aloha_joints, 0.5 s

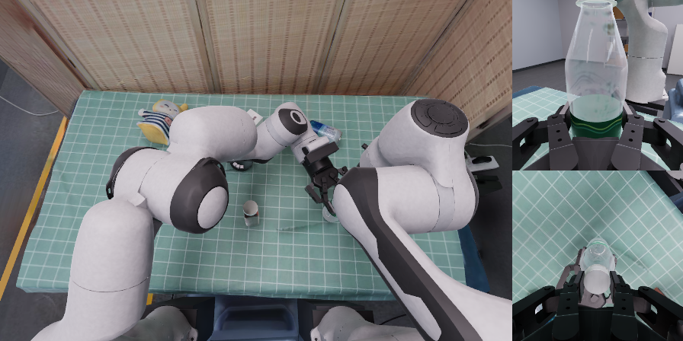R joints 8 -36 -7 -158 -5 123 97, 341 -246 258, 1 0 -100, -68 73 -1, 29. L joints -15 57 -23 -84 -47 86 92, 343 -245 131, -87 -47 -13, -47 88 0, 52. Camera 143 -14 889, 37 1 -93, 0 -100 -1
[-0.263, 1.000, -0.405, -1.464, -0.823, 1.507, 1.603, 0.61, 0.137, -0.620, -0.125, -2.759, -0.086, 2.143, 1.689, 0.35]

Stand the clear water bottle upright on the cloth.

[-0.269, 1.006, -0.401, -1.457, -0.821, 1.510, 1.602, 0.14, 0.136, -0.614, -0.131, -2.772, -0.088, 2.162, 1.686, 0.00]
